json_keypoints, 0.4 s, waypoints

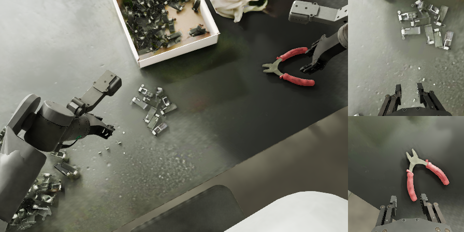R 347 -449 138, 20 16 -97, 64 -77 1, 44. L 451 83 87, 19 -31 -93, -88 -47 -3, 29. Camera 145 41 885, 29 -15 -95, -46 -89 0
{"right": {"points": [323.3, -468.3, 253.8, 326.5, -424.9, 137.5, 367.5, -473.8, 137.9]}, "left": {"points": [427.4, 120.0, 198.9, 428.8, 71.0, 86.6, 472.3, 94.3, 87.9]}}

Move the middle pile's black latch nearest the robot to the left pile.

{"right": {"points": [323.2, -468.2, 253.8, 326.3, -424.6, 137.4, 367.8, -474.0, 137.9]}, "left": {"points": [390.8, -12.2, 162.9, 371.8, -47.2, 47.0, 421.3, -39.1, 47.3]}}
